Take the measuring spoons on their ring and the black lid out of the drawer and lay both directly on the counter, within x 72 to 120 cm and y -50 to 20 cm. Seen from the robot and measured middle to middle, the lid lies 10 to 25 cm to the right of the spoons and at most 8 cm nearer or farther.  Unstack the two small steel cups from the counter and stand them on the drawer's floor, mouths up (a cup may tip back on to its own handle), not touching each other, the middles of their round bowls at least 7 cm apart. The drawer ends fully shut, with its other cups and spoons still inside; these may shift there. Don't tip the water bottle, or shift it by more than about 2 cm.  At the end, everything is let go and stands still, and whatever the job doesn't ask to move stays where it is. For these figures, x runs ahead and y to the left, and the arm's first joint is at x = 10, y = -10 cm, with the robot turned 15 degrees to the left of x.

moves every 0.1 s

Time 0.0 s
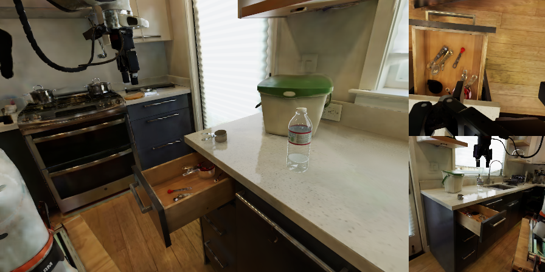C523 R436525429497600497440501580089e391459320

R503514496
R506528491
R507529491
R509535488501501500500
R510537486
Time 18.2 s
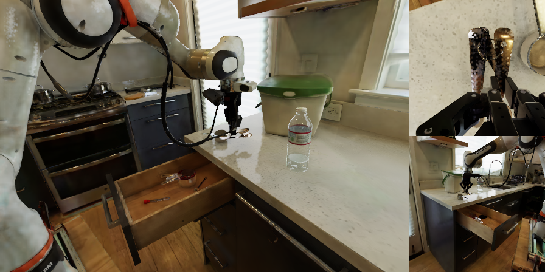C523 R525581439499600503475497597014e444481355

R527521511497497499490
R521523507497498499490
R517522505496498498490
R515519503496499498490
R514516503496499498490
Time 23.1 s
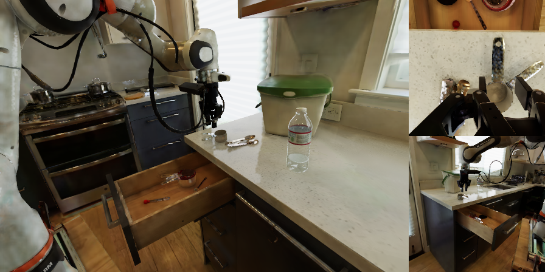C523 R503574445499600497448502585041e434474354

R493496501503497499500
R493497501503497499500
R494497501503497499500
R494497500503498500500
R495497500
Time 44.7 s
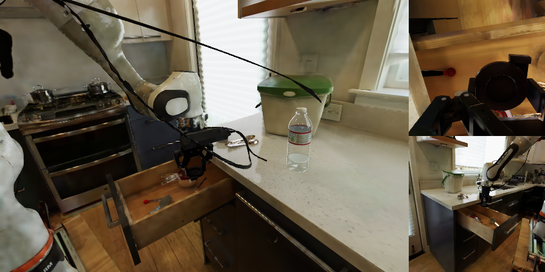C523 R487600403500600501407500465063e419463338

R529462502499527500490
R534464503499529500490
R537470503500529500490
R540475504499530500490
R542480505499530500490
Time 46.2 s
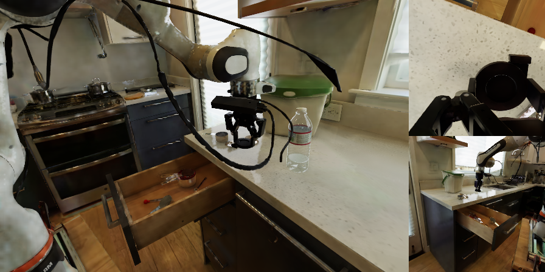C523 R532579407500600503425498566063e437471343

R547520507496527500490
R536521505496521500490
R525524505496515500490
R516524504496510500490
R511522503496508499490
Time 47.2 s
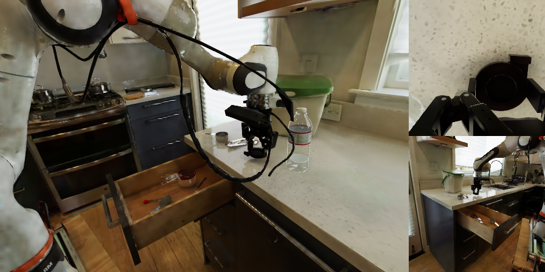C523 R542590408497600502445497583063e448480348

R510516502498504497490
R510514502498503497490
R509511502498503497490
R509508502498502497490
R508506502498502496514
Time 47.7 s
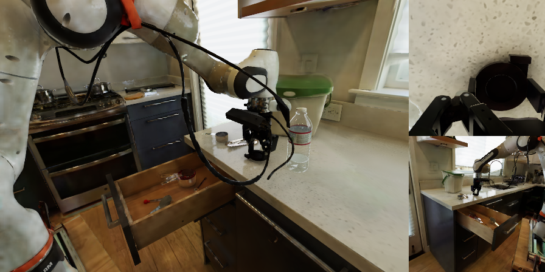C523 R542592408497600502446497584063e449481349

R508505502498502496514
R507506501498502497514
R506506501498501497507
R504505500
R503503500
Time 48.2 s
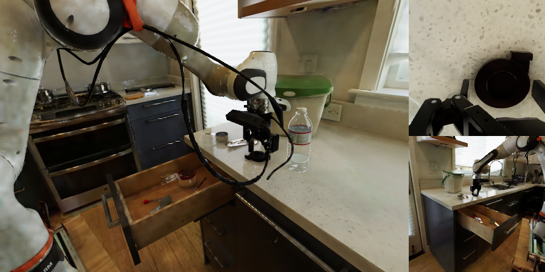C523 R544594409500600501447499585077e449482350

hold
hold
hold
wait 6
R497484501500501501500
R496469502500503501500
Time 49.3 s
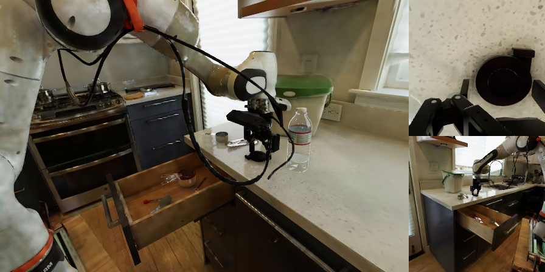C523 R545593409501600501448500585077e449482350

R486464512499509501500
R474463520499514501500
R466469526499516502500
R462476528499517502500
R461482527499518502500
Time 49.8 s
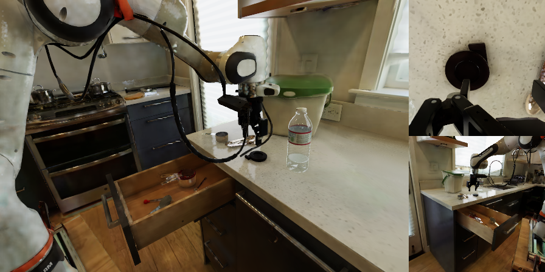C523 R538582419502600501463499593077e444479352

R461486525499519502500
R460489524498519502464
R459489523498519502464
R459489523498519502467
R459489523498519502477
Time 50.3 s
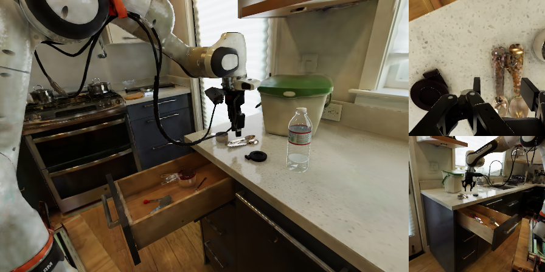C523 R526578433501600502486499599047e439478355

R460490522498519502488
R461490522498519502500
R462491522498519502500
R462491523498519502500
R465491522498518501500
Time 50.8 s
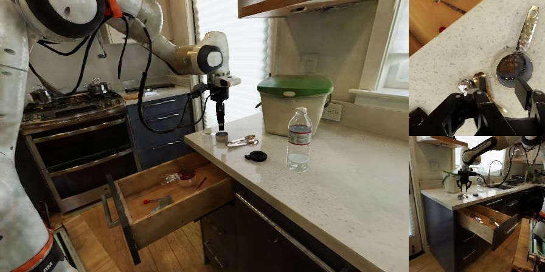C523 R512576446501600502510498599041e435477358

R474492515498514501500
R478492511498512501500
R482493508498510502500
R483493507498509502500
R485494506498508502500
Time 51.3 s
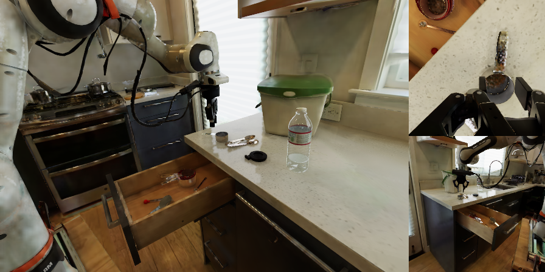C523 R505575453501600502524498597041e432477360

R486495505498507502500
R488496504498506502500
R489497503498505502500
R490497503498505502500
R490498503498505502500
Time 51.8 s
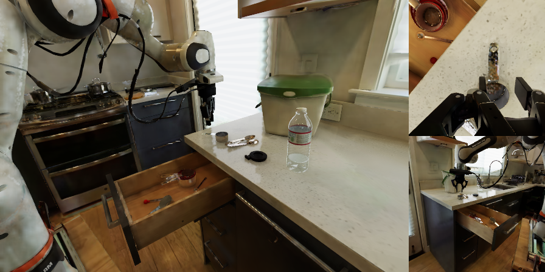C523 R502574456501600502531498595041e431477361

R491498503498504501500
R493498501498503501500
R495499499498501502500
R497499497498501502500
R498499497498501502500
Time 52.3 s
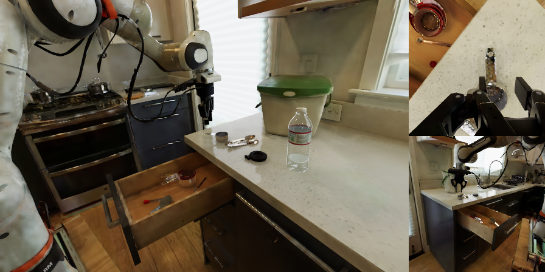C523 R501574457502600502533498594041e431477362

R497499497498501502500
R496500497498500502500
R497500499
R498500500
hold
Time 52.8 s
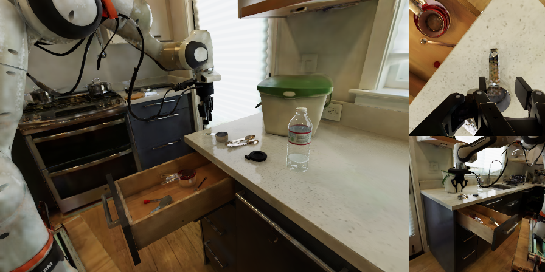C523 R500573456500600500533500594041e431477362

hold
hold
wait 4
R502511499500496500500
R504522498500492500500
R505536498500492500500
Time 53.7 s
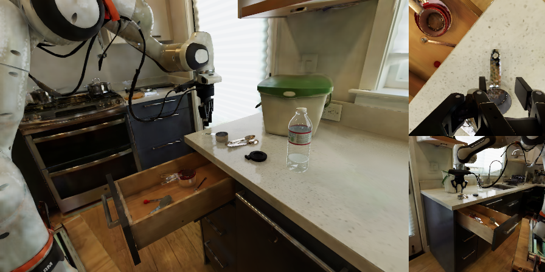C523 R500576456500600499531501595041e432478363

R506546499501493500500
R505545500502495499500
R504532500502497499500
R503516500502498499500
R503504500502498498460
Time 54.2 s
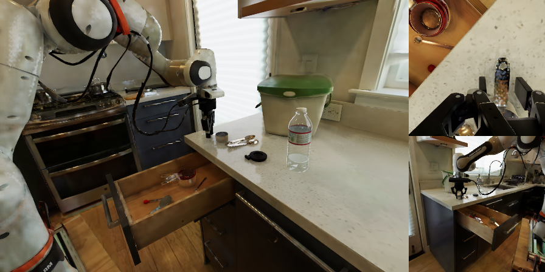C523 R501589456498600497528503596039e435482366

R503498500503498498460
R503497500503498498463
R503498499503498498474
R501498497502498499483
R499499496501499499483
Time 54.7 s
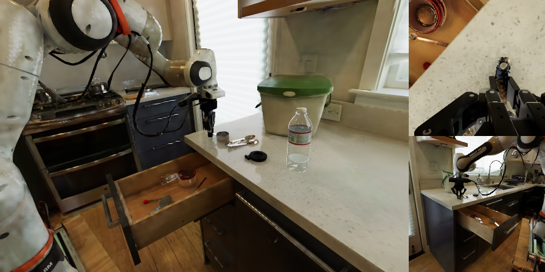C523 R502589456500600499526501596017e435482366

R498498496501499500483
R497498498
R497498499
hold
hold
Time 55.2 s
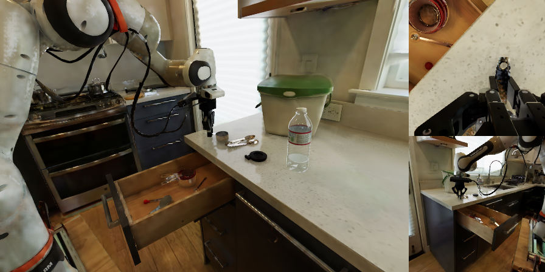C523 R501588455500600500526500597017e434480365

R501491501
R501480501
R501462501
R501446500
R500455499
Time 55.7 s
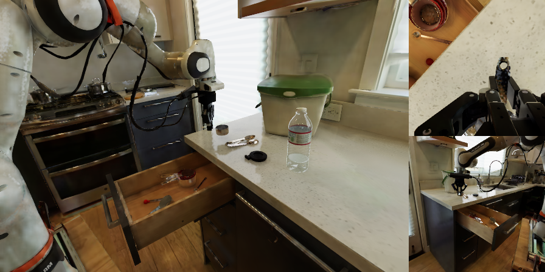C523 R502579456501600502526498597017e432478363

R499470499
R499488499497500502490
R499500499497500502490
R501504501
R502504503
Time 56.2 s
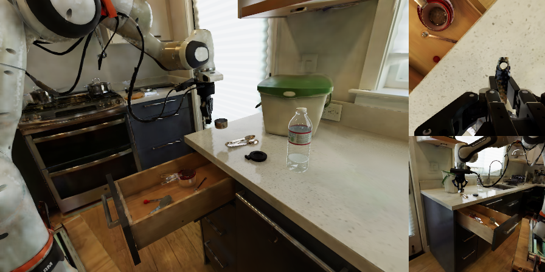C523 R501573455500600500526500597017e431477361

R503502504
R503501503
R502499502
hold
hold
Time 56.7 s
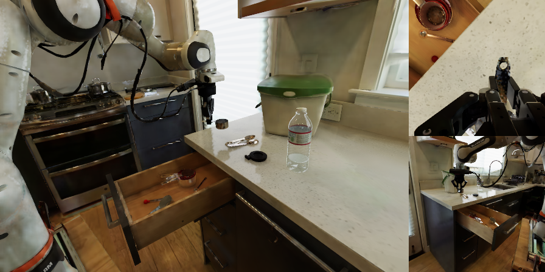C523 R502574456500600500526500597017e432477362

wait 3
R493493488
R487486478
R479486465
R473488454
R470492448
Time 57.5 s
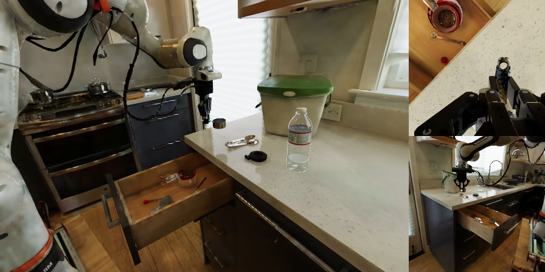C523 R498571449499600498525502597017e429473358

R469500447
R470506448502501499490
R470510450503501498490
R471515451503501498490
R472518452503501498490
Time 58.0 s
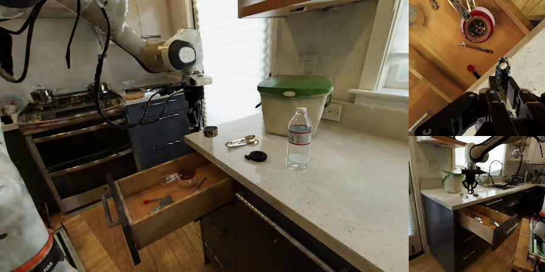C523 R488574433498600497526504597017e420466347

R473519454504501498490
R475523456504501498490
R477526458504501498490
R478527460504501498490
R480531464504501498490
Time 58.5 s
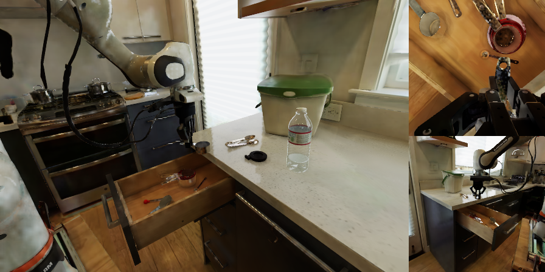C523 R480584419499600497526504596017e415462339

R481534467504501498490
R483535470504501498490
R486538475503501498490
R489541479503501498490
R492542482503501498490
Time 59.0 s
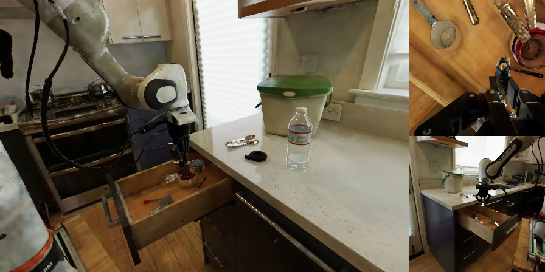C523 R474598410499600497526503596017e414462339

R496546487503501498490
R499549490502501499490
R501548493
R502537496
R504531497502501498490
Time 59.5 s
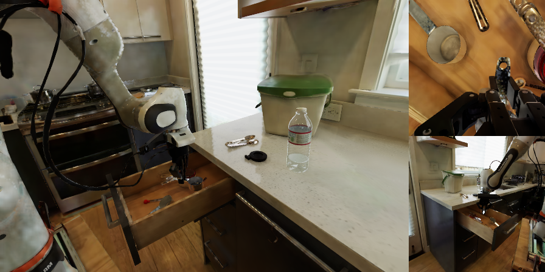C523 R472614407498600498527503596017e421465345

R504526498502501498490
R505522499502501497490
R505520499502501497490
R504517499502501498490
R504514499502501498490
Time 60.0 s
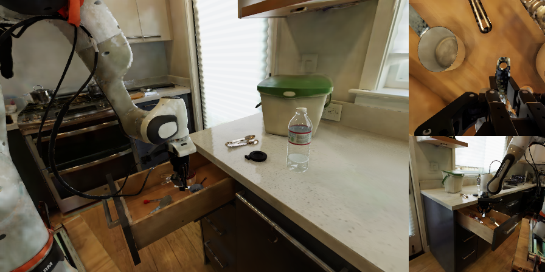C523 R472621407498600498526503596017e425468350

R504512500502501498490
R505511500502501498490
R505511500502501498490
R505511500502501498490
R506508501502501497490
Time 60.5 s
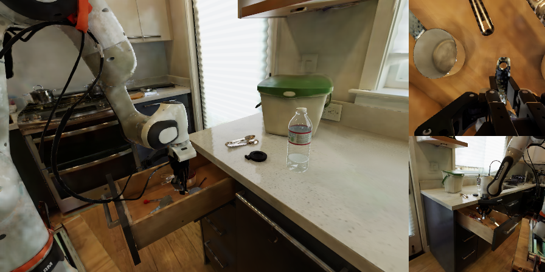C523 R471625407498600498526502596017e427470352

R506505501502501497490
R506502501502501498514
R505501500502502498514
R505500500502502498514
R503501499501502498506
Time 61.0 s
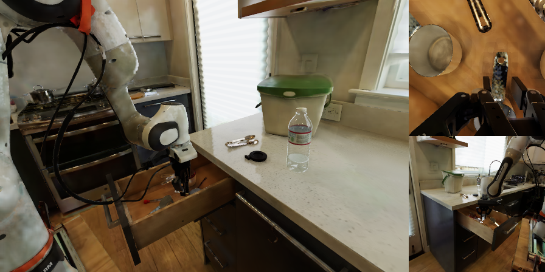C523 R473626407499600499527501596032e428471353

R501501499
R499501498
R497501499
R497500499
R498500499
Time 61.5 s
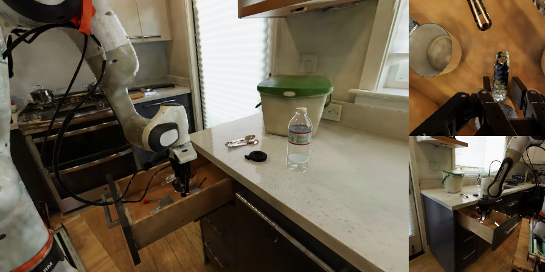C523 R473626407500600500528500596031e428471353

hold
hold
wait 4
R499485500500499500500
R499471501500498500500
R492458502500490501500
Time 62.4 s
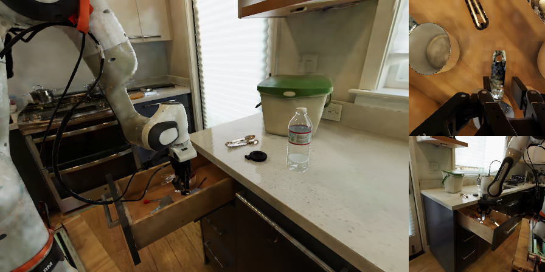C523 R473624408501600500527499596031e426470352

R484450501499482502500
R474449502499476503500
R467451502499474503500
R463455502499473504500
R461458503499473504500
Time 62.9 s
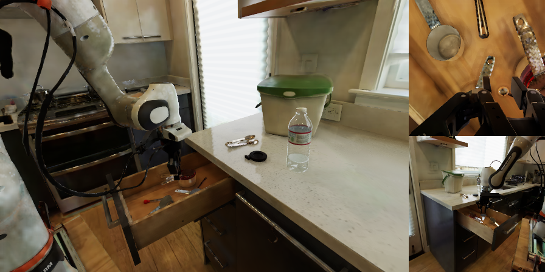C523 R466608411501600500499500600031e416463342

R460459504499473504500
R459460504499473504500
R459461505499473505500
R458462505499473505500
R458463505499472505500
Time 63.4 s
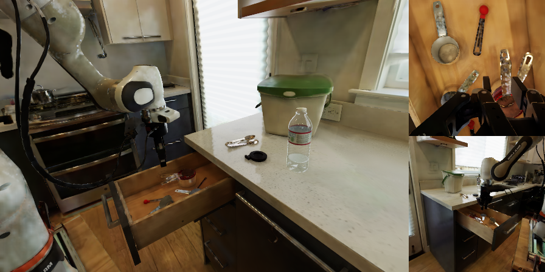C523 R453595415499600498466501594031e406460333

R458463506499472504500
R469473503499480504500
R480482501500488504500
R489490499500494504500
R493496497499496504500
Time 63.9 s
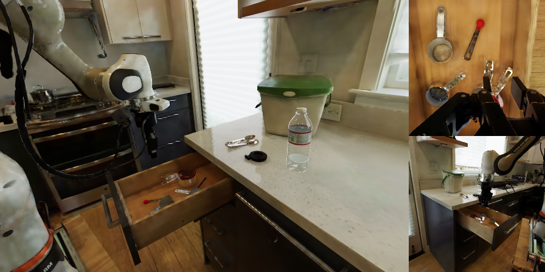C523 R446588416499600498449501586031e401459327

R493497497499497504500
R493497497499498504500
R495497499
R498496500
R500497501
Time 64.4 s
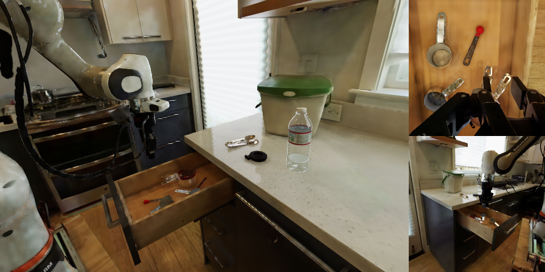C523 R444588415495600497447500585031e401459327

R501497501
R501499501
hold
hold
hold
R489504491
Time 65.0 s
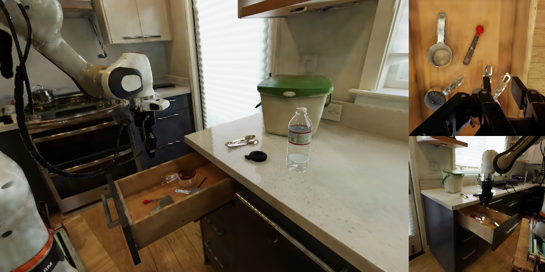C523 R444587415495600497447500585031e400459327

R478507482
R476507479
R470508473500500500500
R467508470500501500500
R463509467
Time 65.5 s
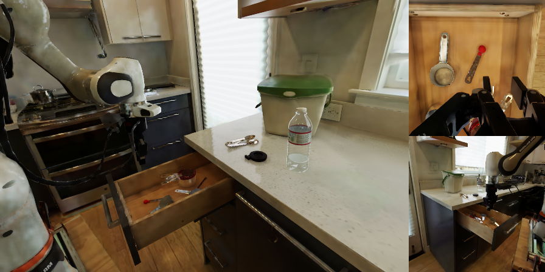C523 R435590408493600495447501585031e396459322

R469508472
R469508472501501499500
R468509472
R464511469501502500500
R471510475
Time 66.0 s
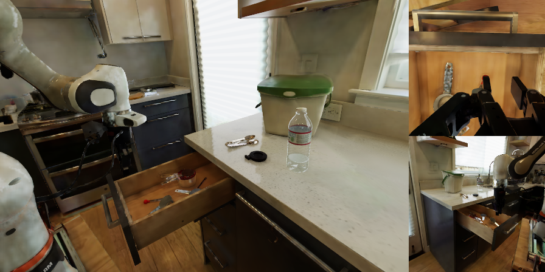C523 R423593398491599493446501584031e391460313

R471510474
R470512473502502499500
R466514471
R473512476502502499500
R473513476503502498500
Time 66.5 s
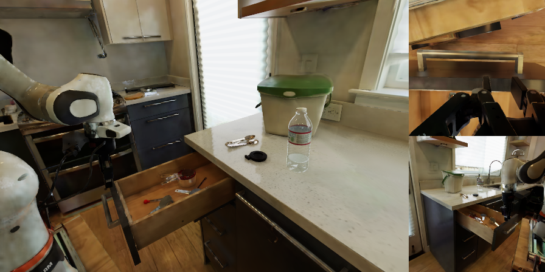C523 R412598388488599491446501584031e385462305

R478508482503502498500
R483507485503501498500
R493509485502501497500e408536493
R492513479502501497500e359583491
R497511480501501496500e366595490
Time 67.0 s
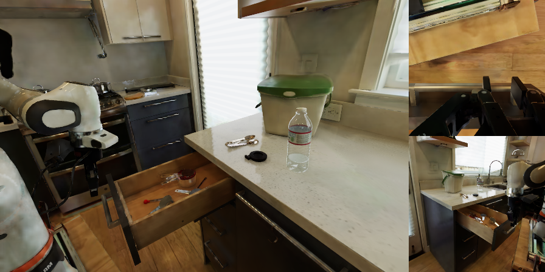C523 R400602384483598492448498585031e362472303

R498521480501500495500e363628491
R503529482502500493500e375655491
R511528485502500491500
R529525496504500488500e437620496
R538520507505500487500
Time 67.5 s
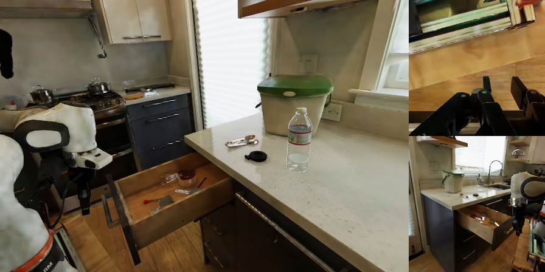C523 R396614377483598490447499585031e326509305

R535512512504500491500
R531506515502500496500
R530501520502501498500
R532499523
R537499527503501496500
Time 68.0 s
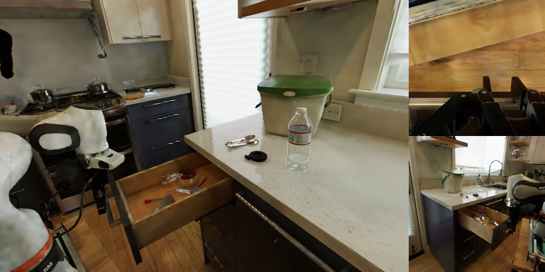C523 R406617381486599492447499585031e321519318

R545498531504500492500
R546498531505500490500
R550497533505500488500e504505546
R552497534506500488500e506506546
R550497532505500488500
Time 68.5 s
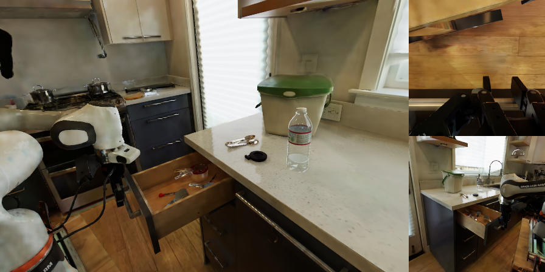C523 R419617389491600496447499585031e323521337

R551496533505500488500
R553496534505500488500
R551496533505500488500
R553495534506501488500
R555495535506501487500
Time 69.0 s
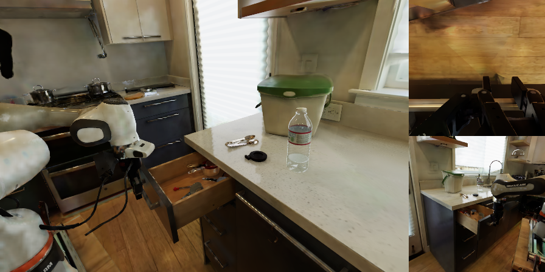C523 R433618398498600501448498585031e327523352

R552495533505500488500
R553494533505500487500e517508536
R555494534505500487500e519507536
R552493532505500488500
R553493533505501488500
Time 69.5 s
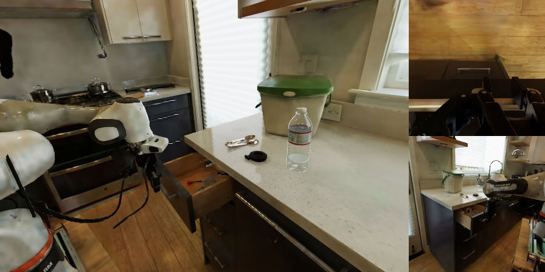C523 R447618407505600506447498585031e333526365

R554493534505501488500
R552493532504500487500
R554492533504500487500
R555492534505500487500e523506528
R552491532505501487500e523503526
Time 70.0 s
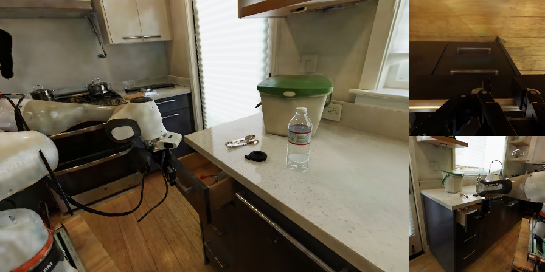C523 R461619416512599510447498585031e341529376

R554490534505501487500
R554490534505501487500
R551489533505500487500
R548489531505500488500e524502521
R543489528503500490500e523500518
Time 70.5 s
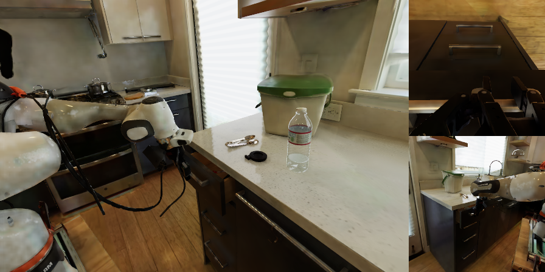C523 R475619424519597514447498585031e349530384

R538488525503501491500
R533487522502501492500
R529486520502501492500
R525486518502500493500
R523486516502500493500e510493506
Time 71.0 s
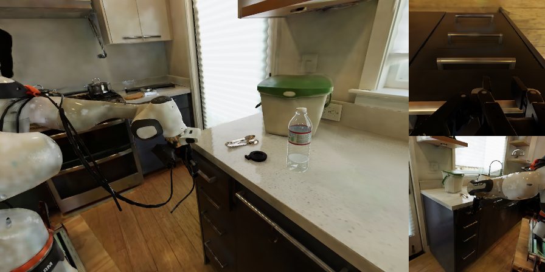C523 R482620428520597515447498585031e356531389

R522486516501500493500e510493505
R522486516501500493500
R522486516501501493500
R519485514501501493500
R517484512501501493500
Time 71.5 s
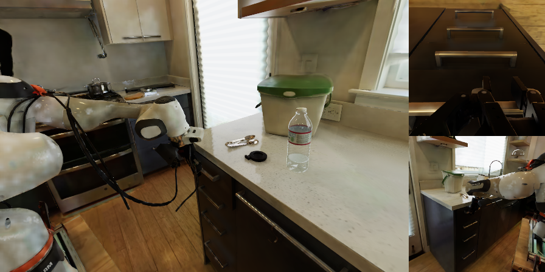C523 R485620430521597515447498585031e358531390

R515484510501501493500
R513484509501501493500
R513484509501500493500
R513484509501500493500
R511484508501501494500
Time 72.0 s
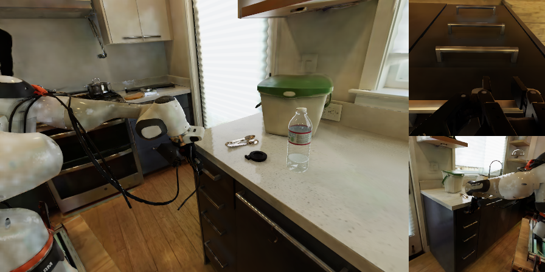C523 R486620431523596515447500585031e359531391

R508486507501501496500
R506488505501501497500
R504490503
R502492502
R501494502
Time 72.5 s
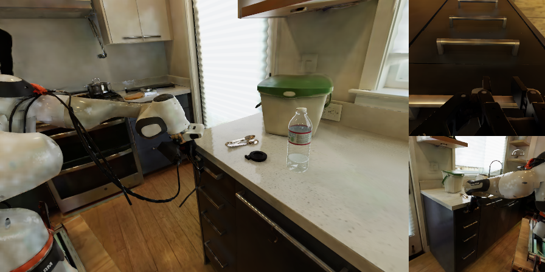C523 R488618432526595515447501585031e359530391

R501495502
R502496501
R502496501
R502497501
R502497501
R502497501
R502497501
R502497501
R502497501
R502497501
R502497501
R491495494
R480494487
R466483479501500499540
